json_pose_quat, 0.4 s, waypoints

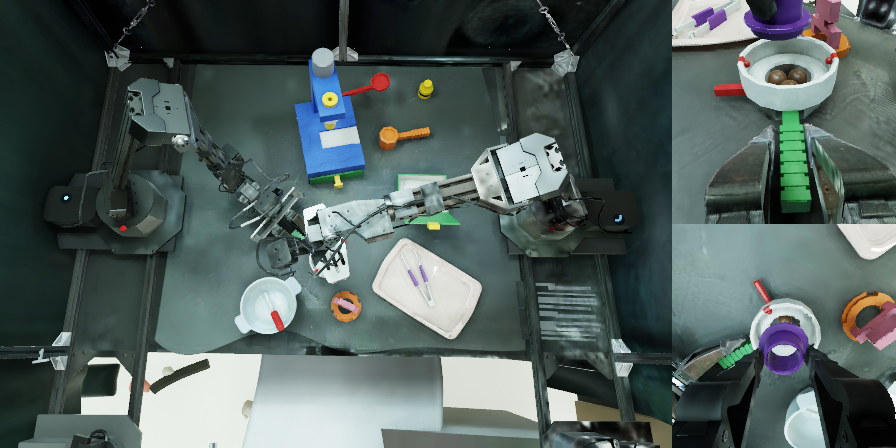R -110 27 94, -1 3 -100, -95 -32 0, 34. L -73 79 19, -60 -76 -24, -78 62 -1, 16. Camera -300 20 983, 27 -1 -96, 1 -100 1
{"right": {"position": [-0.110, 0.027, 0.094], "rotation": [0.008, -0.812, 0.583, 0.011], "gripper": 0.034}, "left": {"position": [-0.073, 0.079, 0.019], "rotation": [0.553, 0.339, -0.711, 0.271], "gripper": 0.016}}

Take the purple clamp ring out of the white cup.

{"right": {"position": [-0.082, -0.022, 0.103], "rotation": [0.043, -0.811, 0.582, 0.042], "gripper": 0.000}, "left": {"position": [-0.076, 0.081, 0.019], "rotation": [0.553, 0.337, -0.713, 0.269], "gripper": 0.000}}
